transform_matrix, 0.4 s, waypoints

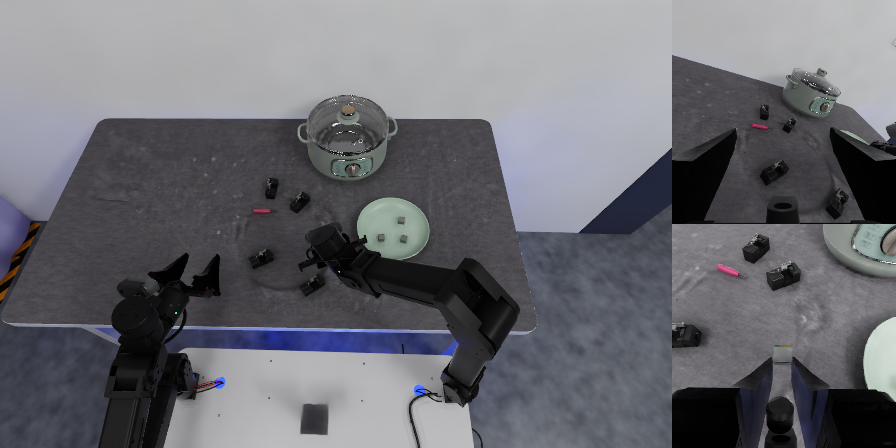R 324 -6 86, 67 31 -67, 42 -91 0, 16. L 221 252 206, 94 -30 -13, -23 -89 39, 88. Camera -122 -44 926, 52 1 -86, 1 -100 -1
right matrix: 0.613 0.415 0.672 0.324 0.282 -0.910 0.305 -0.006 0.738 0.002 -0.675 0.086; gripper: 0.016
left matrix: 0.236 -0.229 0.944 0.221 0.343 -0.890 -0.301 0.252 0.909 0.394 -0.131 0.206; gripper: 0.088

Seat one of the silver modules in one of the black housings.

right matrix: 0.503 0.470 0.725 0.272 0.275 -0.882 0.382 0.134 0.819 0.007 -0.573 0.072; gripper: 0.003
